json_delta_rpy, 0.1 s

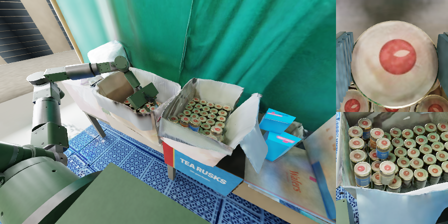R 478 -191 485, 23 80 -55, 96 -28 0, 86. L 522 322 170, -5 -60 -80, -97 21 -10, 47. Base. Head 29 40. Camera 131 30 583, 67 37 -65, 46 -89 -3

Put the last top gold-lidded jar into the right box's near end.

{"left": {"position": {"x": 2.5, "y": -1.3, "z": 13.8}, "rotation": {"roll": -0.2, "pitch": 0.1, "yaw": 3.8}, "grip": 0.02}}
